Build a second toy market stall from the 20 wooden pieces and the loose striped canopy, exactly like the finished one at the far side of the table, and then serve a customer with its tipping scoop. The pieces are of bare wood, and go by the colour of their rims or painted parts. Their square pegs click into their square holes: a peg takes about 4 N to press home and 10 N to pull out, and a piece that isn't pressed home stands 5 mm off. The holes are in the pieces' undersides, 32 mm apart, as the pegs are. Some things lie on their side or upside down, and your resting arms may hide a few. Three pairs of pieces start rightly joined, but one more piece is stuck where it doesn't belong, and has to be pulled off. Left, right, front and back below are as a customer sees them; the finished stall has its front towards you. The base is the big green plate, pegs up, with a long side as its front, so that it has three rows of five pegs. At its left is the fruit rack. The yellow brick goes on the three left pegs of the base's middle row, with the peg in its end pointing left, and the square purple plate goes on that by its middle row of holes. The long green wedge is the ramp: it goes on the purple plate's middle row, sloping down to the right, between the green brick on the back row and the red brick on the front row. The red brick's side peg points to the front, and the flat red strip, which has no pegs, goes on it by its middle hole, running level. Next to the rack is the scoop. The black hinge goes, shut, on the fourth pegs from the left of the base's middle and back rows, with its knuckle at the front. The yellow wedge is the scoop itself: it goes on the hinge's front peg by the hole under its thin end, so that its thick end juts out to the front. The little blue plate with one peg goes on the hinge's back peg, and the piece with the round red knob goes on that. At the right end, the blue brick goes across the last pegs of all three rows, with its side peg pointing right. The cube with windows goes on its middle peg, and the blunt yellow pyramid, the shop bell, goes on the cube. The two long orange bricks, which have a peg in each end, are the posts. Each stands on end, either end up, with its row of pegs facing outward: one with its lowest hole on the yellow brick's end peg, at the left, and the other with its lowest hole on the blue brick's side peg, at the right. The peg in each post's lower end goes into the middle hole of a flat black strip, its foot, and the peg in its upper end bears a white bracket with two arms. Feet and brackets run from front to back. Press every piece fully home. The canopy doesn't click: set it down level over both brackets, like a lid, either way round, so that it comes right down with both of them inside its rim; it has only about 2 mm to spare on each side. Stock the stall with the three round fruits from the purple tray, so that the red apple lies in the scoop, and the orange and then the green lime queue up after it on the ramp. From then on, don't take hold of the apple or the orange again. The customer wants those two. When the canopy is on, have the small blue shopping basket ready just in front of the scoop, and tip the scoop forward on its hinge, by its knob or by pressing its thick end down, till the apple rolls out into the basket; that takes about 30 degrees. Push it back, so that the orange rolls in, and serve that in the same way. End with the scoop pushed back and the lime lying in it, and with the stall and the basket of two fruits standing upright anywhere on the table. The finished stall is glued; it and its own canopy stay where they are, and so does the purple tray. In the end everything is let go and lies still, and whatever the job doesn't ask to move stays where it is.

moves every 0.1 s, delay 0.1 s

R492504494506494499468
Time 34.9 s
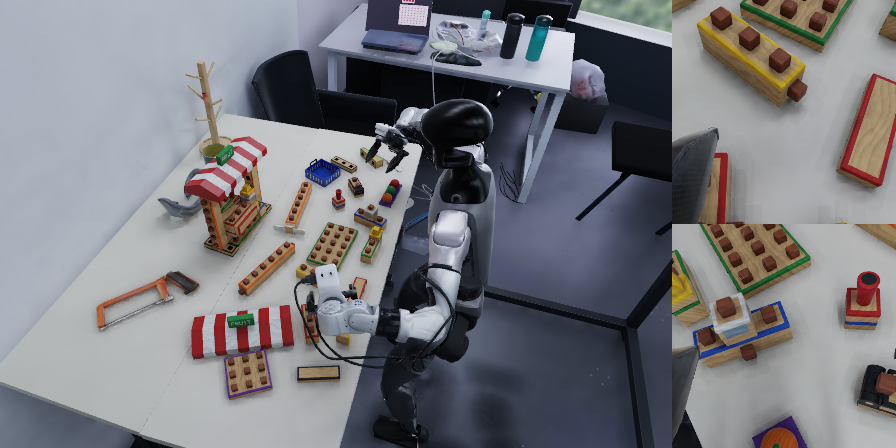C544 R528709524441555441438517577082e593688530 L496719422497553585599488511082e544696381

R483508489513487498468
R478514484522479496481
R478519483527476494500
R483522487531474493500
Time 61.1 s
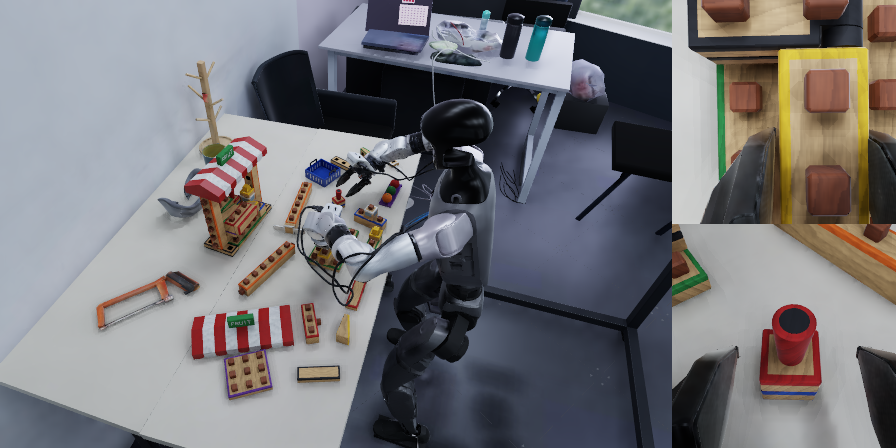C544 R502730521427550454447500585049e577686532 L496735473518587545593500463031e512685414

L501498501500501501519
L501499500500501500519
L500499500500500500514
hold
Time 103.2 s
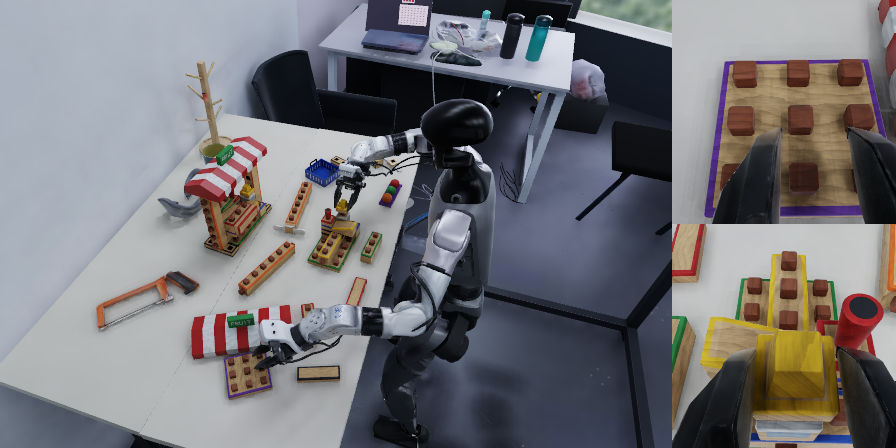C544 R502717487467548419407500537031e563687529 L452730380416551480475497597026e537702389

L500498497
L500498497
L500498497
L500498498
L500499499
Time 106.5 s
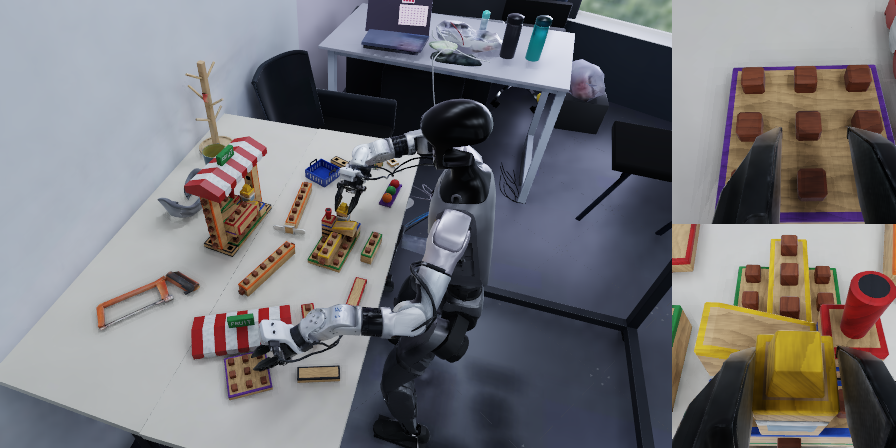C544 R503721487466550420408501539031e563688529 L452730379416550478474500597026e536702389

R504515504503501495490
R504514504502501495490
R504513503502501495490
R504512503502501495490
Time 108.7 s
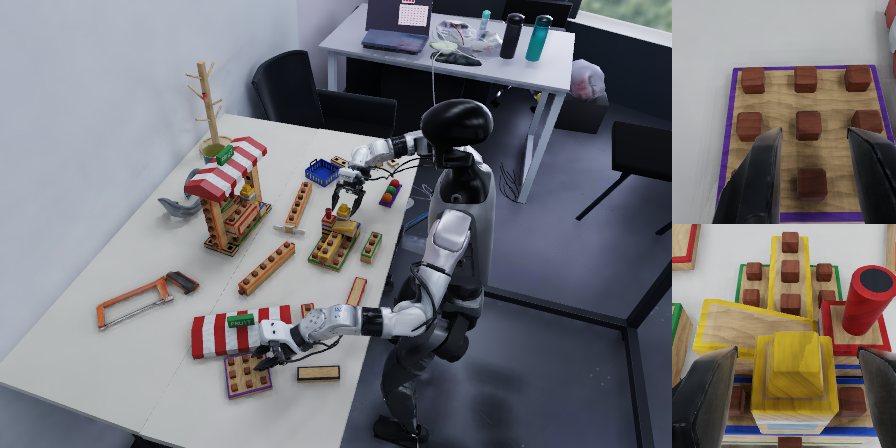C544 R503721487467550420408502539049e563688529 L452730379416550478474500597026e536702389

hold
L495507497
L491514495500499500500
L489518494
L492521496
L495516497
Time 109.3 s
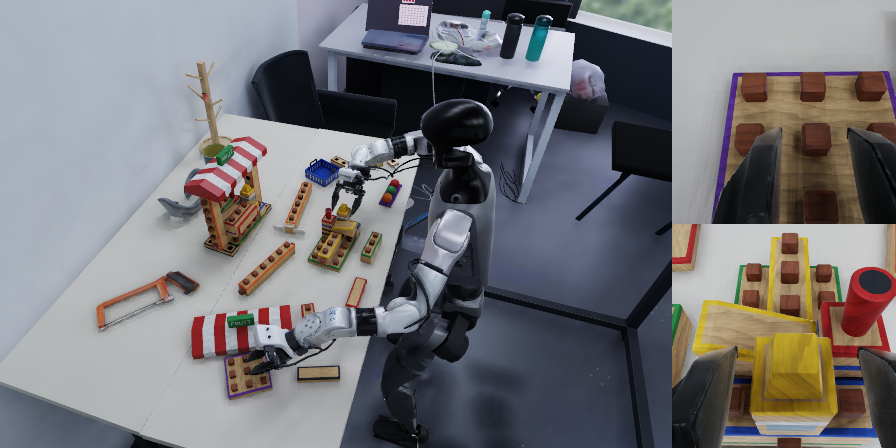C544 R502721487467550420408502539049e563688529 L449733377416549477473499596026e533702391

L497512499
L498507501
L499505502
L500504503
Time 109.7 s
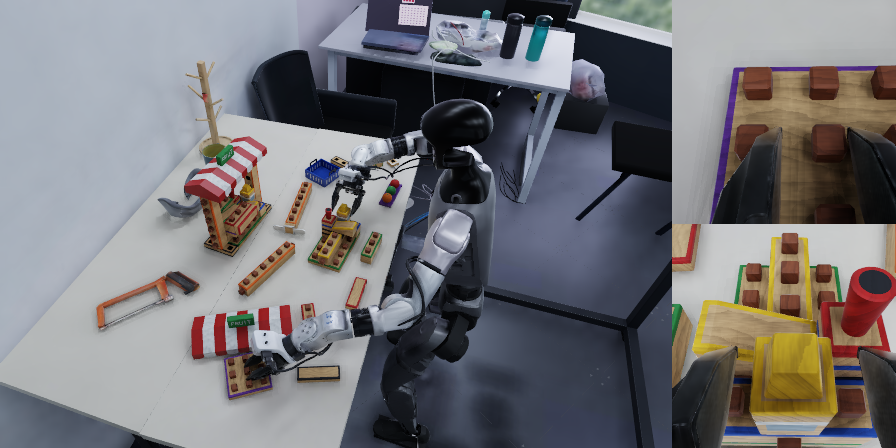C544 R502721487467550420408502539049e563688529 L448736376416549476472500596026e531702393

L500503503
L500503503500501499480
L500504503500501499480
L500503502500500499491
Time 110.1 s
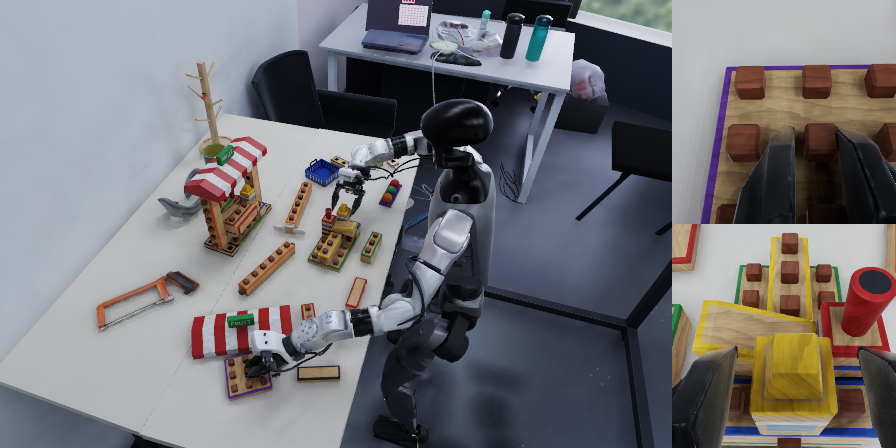C544 R502721487467550420408502539049e563688529 L448736377416549477473500596014e531702393

L501503501500500499493
L501502502500500499493
L501502501500500499493
L501502501
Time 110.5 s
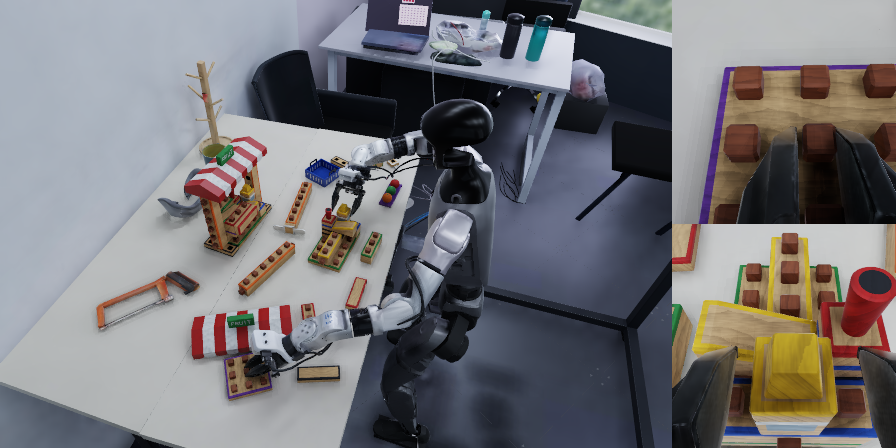C544 R502721487467550420408502539049e563688529 L447736377416549476473500596013e531702393

L501502501
L501502501
L501502501
L501502501
L501502501
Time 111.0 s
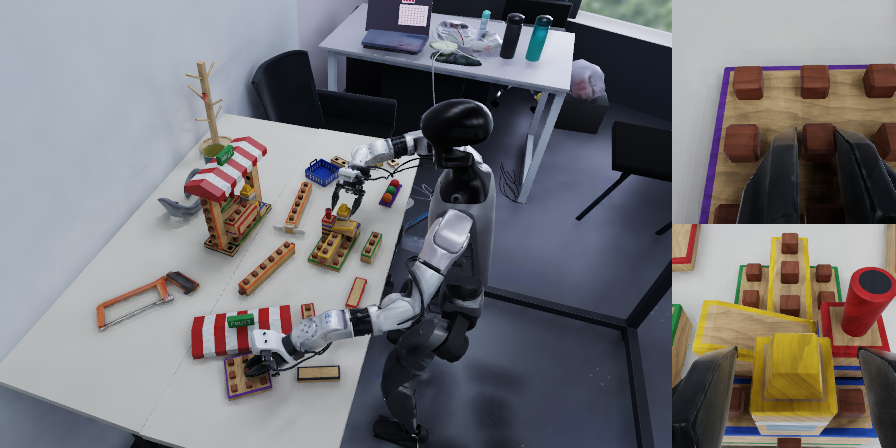C544 R502721487467550420408502539049e563688529 L447736377416549476473500596013e531702393

hold
hold
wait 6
R502492505 L500491499
R505484510 L501481499
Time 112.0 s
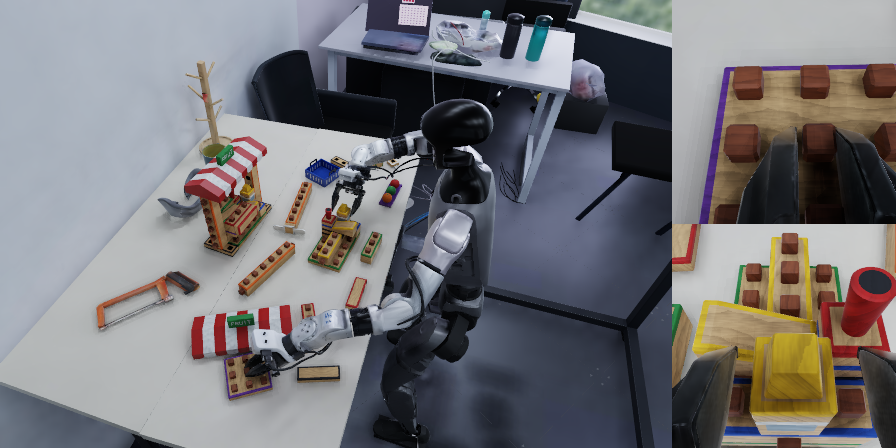C544 R502721487467550420408502539049e564687529 L448736377416549476473501596013e531702393

R509478525497510502500 L504465509501507501490
R512476536493519504500 L506450518501513503490
R514477548490530507500 L506431532501522506490
R512474551489536509500 L507420542501527508490
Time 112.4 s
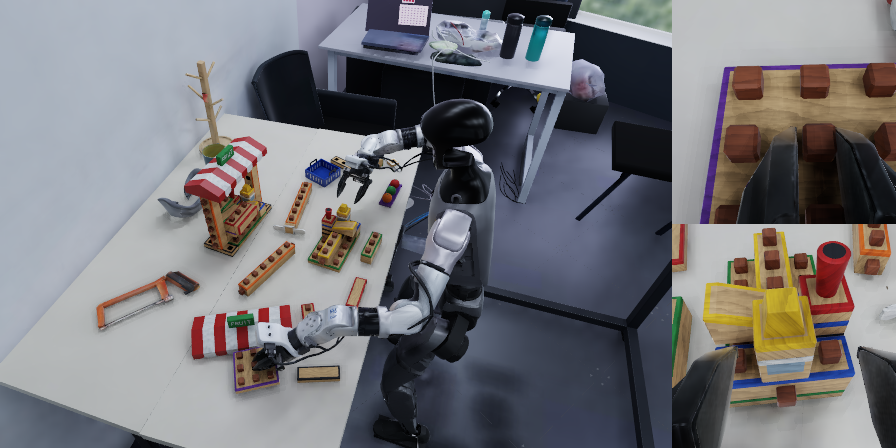C544 R506716498454547424415503553049e573683532 L452730380418555484483503598013e535699388

R512476554490540509500 L512420549502532507490
R510477553491541509500 L515423553503535507490
R510484553493541507500 L519427556503538506490
R511488554495542506500 L521431558503539506490
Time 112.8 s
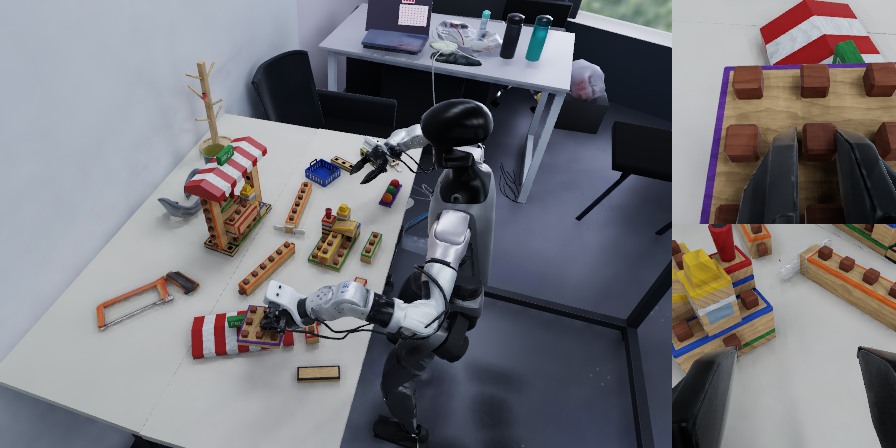C544 R513712518421538452451507587049e589672533 L458709395418555517521502598013e539688380

R513496555496543504500e502471494 L524440561503541506490
R515501557497544502500e496480496 L525448562503543506490
R516508558498544499500 L526461562503544506490
R520515559499544496500 L526471560503543506490
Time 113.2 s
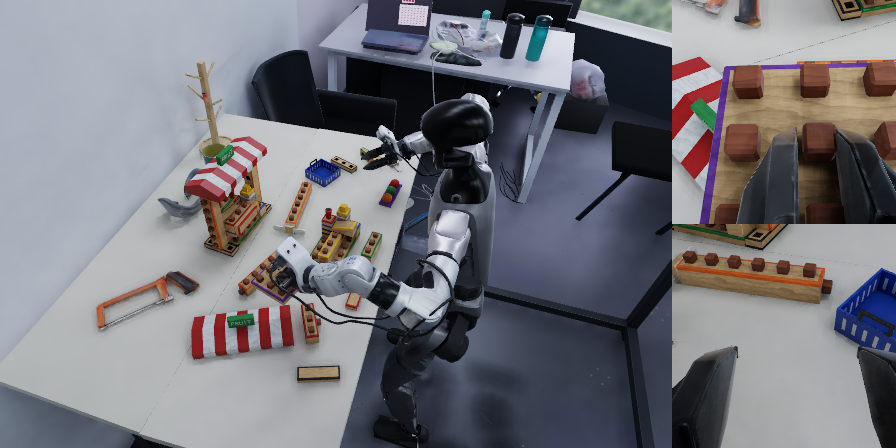C544 R518712537407536496500510600049e591663531 L468694417437553556566498575013e538678378

R528530560499544491500 L527489557502542504490
R531536561499544489500e522533501 L528500557501542504490
R532541560500542486500e519543500 L529518556500542503490
R531539562502540484500 L529529555499542503490
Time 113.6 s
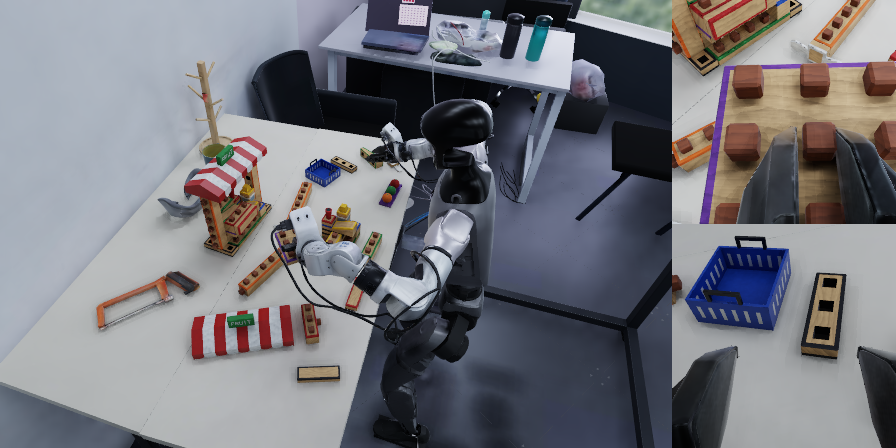C544 R525721557420542543552512585049e593669531 L479691439474549583595497531013e531676383

R522534549503529485500 L527537552499540504490
R521535537503520486500 L525539550500538505490
R518526521503510489500 L521542544500533505490
R514514511503504493500 L518541540501530506490
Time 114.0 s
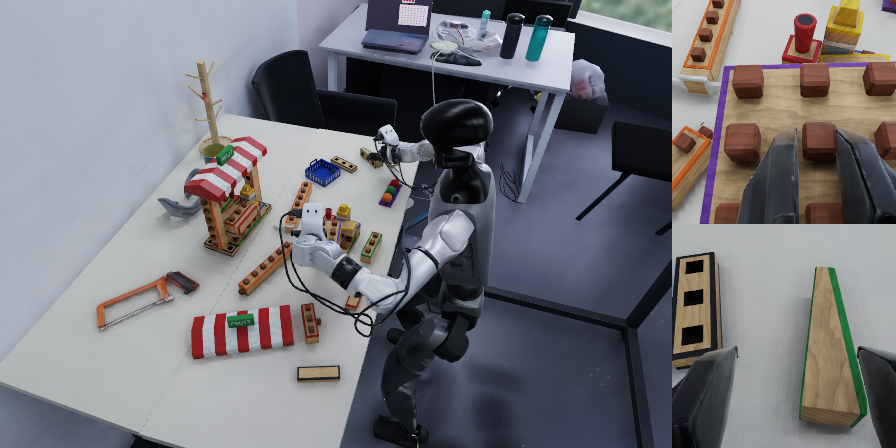C544 R529730572443549566577505563049e593681531 L490706459518548586598495482013e521687394

R509505505502501495500 L510535528501519506490
R506503503502500497500 L504528518501510506490
R506503503502500497500e504505498 L497511507501503506490
R506502502502500498500e505505498 L495499504502502505490
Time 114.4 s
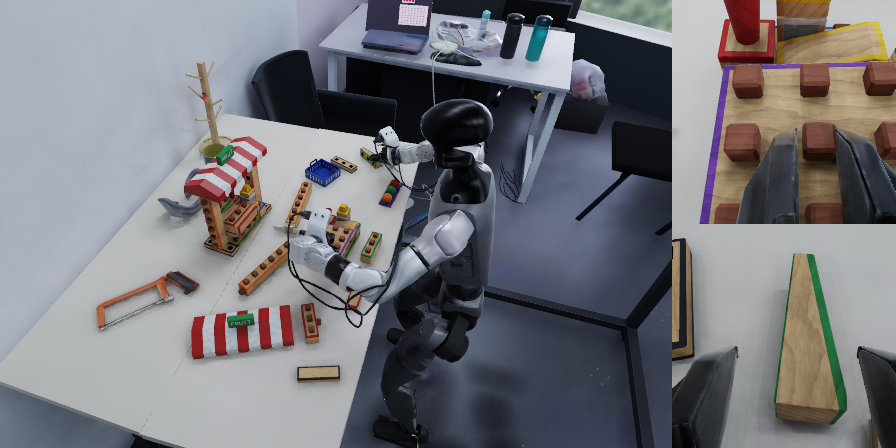C544 R531733573446551567579502561049e593683531 L496721469536549579592496461013e518694405

R503500502 L494493501502500504490
R501497502 L494492501503500504490
L494492501503500504490
L495492501502500504490
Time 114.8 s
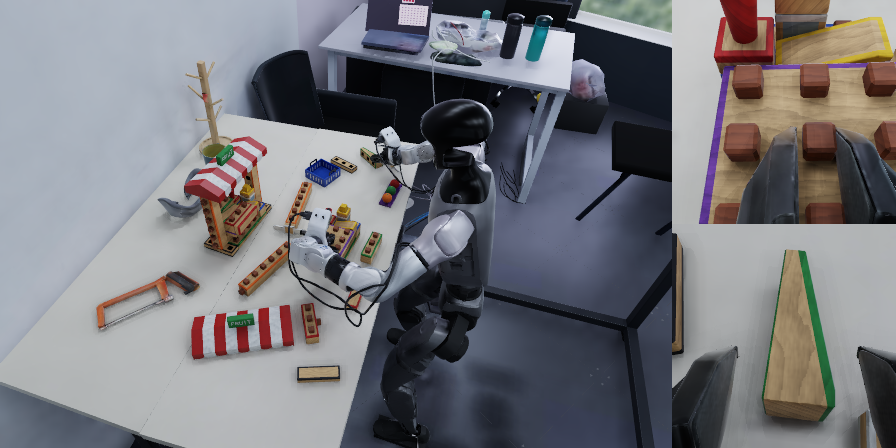C544 R532733574447551568579500561049e594684530 L496721469536549579592497460013e517695406

L495493501502500503490
L496494501
L497494501
L499496502
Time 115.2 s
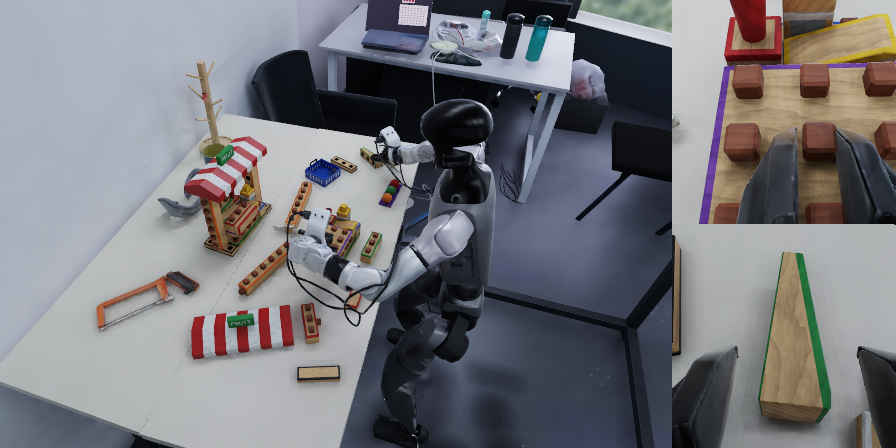C544 R532732574447550568579500561049e594684530 L495721469534550579592500460013e517695406

L500498501
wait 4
L502502500
L503504500
L503504500
L502503500
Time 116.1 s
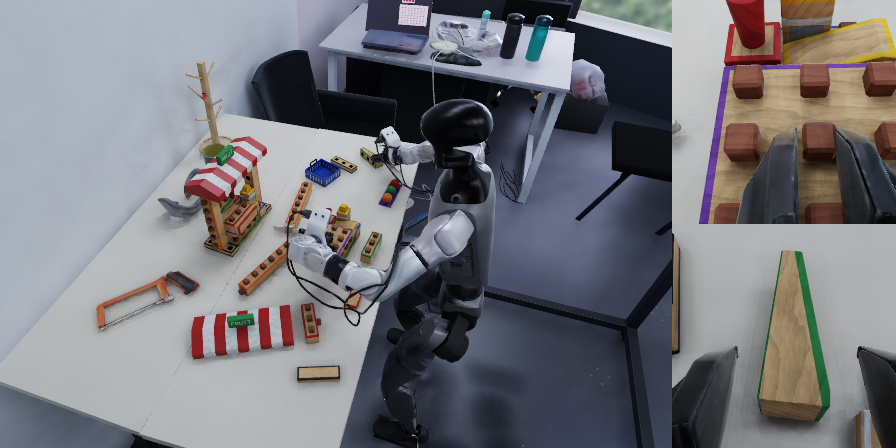C544 R532733574447550568579500561049e594684530 L495720469535549580591500460013e517695406

L501502500
L502502500
L501502500
L501502500
hold
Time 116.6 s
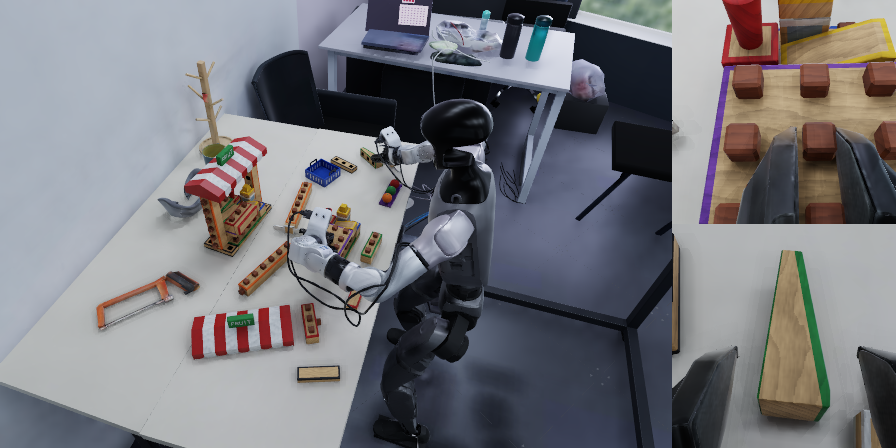C544 R533733574447550568579500561049e594684530 L496721469535549580591501459013e518695406

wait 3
L500502500500499500490
L500502500
L500502501
L500502501
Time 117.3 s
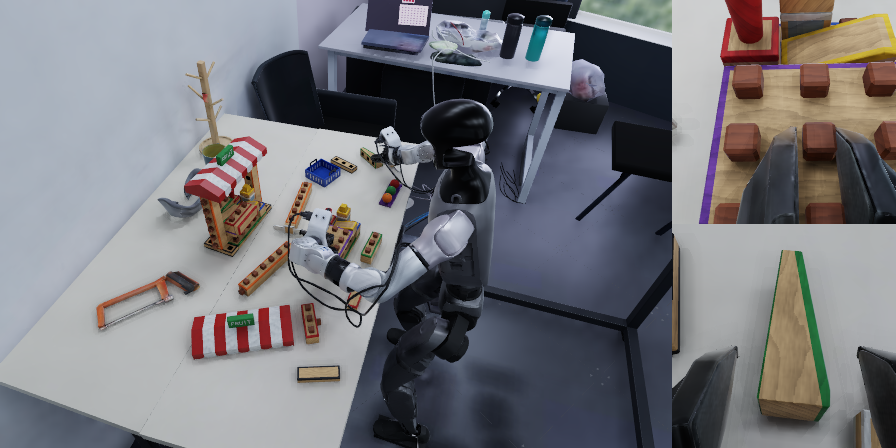C544 R533733574447550568579500561049e594684530 L496721469534549580592500460013e518695406

L500503500
L499504500
L500505500
L500511497497499499490
